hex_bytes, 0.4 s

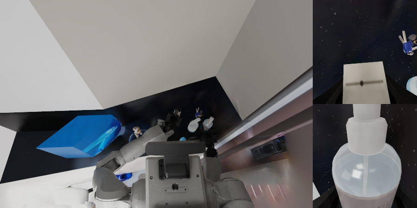R 376 1223 415, 4 15 99, 100 1 -4, 64. L 146 1153 478, 35 62 71, 90 -1 -43, 50. Camera 1301, 0 90 44, 100 0 0

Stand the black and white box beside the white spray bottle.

800800800800800800BC882D83A78A7D27F981D7DC
